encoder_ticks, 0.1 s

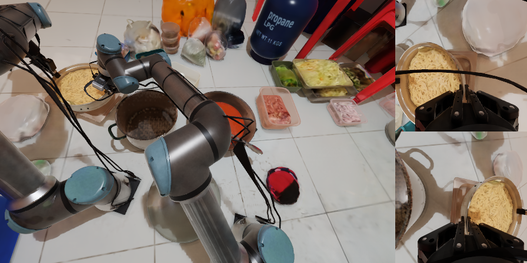R joints 141 -35 47 -120 -75 54, 411 526 120, -1 39 -92, 0 92 39, 10. L joints 134 -56 76 -97 -102 45, 410 808 121, -1 -29 -96, -1 96 -29, 10. Camera 2 14 773, 47 3 -88, 29 -95 12
3654,1648,2584,685,1189,2659,10,3570,1406,2909,950,889,2559,10

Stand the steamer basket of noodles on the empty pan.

3653,1649,2583,685,1190,2658,30,3568,1403,2914,944,892,2556,30
